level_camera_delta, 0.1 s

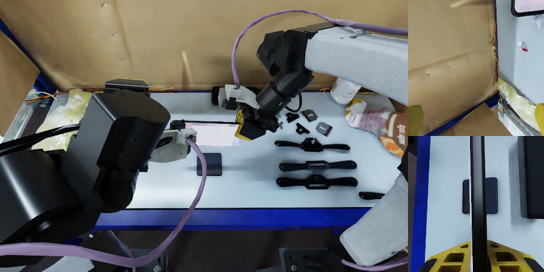R 84 444 293, -54 82 -21, -3 23 97, 8. L -122 319 240, -10 48 87, -11 87 -49, 94. Camera 562, 0 84 54, 100 0 0

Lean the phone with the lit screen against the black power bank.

R507522504497501494492 L496502497494500501501
